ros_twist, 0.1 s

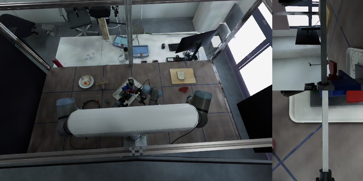R 347 -109 168, -8 10 -99, 73 -67 -13, 19. L 467 31 168, 73 -67 -12, -8 9 -99, 20. Camera -192 -6 1651, 42 -3 -91, -7 -100 0

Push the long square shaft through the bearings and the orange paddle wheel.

right_twist: {linear: {x: 0.008, y: 0.007, z: 0.000}, angular: {x: 0.00, y: 0.00, z: 0.00}}
right_gripper: {position: 0.000}
left_twist: {linear: {x: 0.000, y: 0.000, z: 0.000}, angular: {x: 0.00, y: 0.00, z: 0.00}}
left_gripper: {position: 0.000}
